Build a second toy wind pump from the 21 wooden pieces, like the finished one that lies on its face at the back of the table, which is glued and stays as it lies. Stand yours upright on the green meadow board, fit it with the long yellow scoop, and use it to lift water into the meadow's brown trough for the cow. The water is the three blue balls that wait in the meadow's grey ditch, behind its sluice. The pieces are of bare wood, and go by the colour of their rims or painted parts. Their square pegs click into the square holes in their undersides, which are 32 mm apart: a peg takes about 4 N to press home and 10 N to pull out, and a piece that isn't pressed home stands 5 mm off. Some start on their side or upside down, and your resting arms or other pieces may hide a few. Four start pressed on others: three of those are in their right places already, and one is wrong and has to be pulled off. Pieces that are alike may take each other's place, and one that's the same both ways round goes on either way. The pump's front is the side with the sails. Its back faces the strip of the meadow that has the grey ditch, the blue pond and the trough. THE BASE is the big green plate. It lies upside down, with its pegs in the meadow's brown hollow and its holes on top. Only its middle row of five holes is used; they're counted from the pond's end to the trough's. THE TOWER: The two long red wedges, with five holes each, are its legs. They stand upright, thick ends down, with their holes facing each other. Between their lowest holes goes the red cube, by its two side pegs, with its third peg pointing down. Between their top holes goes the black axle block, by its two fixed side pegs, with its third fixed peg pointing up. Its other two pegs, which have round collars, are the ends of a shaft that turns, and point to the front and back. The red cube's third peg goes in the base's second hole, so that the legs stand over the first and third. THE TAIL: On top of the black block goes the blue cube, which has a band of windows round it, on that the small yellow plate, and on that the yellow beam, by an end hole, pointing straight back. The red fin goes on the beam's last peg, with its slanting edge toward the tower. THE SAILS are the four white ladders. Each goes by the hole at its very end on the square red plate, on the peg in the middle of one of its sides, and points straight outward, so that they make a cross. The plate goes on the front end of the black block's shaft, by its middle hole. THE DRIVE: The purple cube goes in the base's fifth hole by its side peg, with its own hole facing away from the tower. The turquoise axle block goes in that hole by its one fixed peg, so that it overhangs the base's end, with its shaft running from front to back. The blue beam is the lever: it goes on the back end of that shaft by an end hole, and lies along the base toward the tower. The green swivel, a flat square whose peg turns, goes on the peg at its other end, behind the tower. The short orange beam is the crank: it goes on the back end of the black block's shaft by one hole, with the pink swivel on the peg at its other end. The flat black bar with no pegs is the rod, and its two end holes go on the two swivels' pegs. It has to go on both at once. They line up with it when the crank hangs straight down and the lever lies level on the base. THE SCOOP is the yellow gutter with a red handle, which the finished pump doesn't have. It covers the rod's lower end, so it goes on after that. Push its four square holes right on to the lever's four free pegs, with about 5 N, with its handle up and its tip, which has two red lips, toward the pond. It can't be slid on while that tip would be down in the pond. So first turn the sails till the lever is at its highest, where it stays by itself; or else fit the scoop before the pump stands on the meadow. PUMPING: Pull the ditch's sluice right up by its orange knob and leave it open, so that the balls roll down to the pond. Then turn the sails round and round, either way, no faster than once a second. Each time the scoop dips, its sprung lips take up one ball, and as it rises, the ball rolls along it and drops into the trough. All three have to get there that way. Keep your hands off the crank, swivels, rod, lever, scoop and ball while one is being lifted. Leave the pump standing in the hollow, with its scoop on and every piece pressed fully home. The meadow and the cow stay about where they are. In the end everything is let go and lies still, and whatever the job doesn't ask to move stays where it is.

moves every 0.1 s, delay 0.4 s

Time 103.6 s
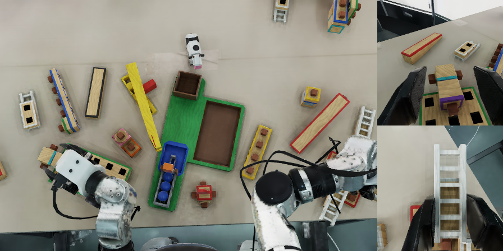C572 R603721288546584472450498413031e542686277 L433708302419524553555503583053e470715238

hold
hold
hold
hold
R499502500
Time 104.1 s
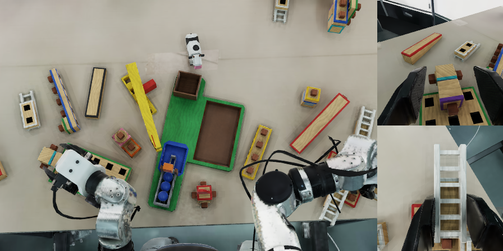C572 R603720288546585472451498413031e542686277 L433708302419524553555503583053e470715238

R499504499
R500504499
R500505498
R499505500
R498505501
R498505501
R497504501
R499505501499499502490
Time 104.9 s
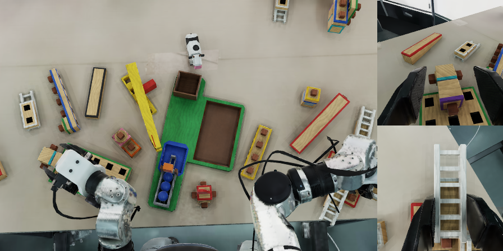C572 R603721289546584472451498413031e542686277 L433708302419524553555503583053e470715238

R501505501
R502505500
R502505498
R502505495
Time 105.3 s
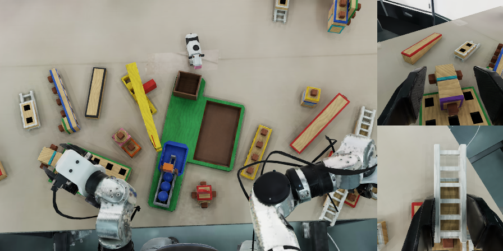C572 R603721289546584472450499414031e541686277 L433708302419524553555503583053e470715238

R501505493
R499505492e497499501
R497505492e496499501
R495506493
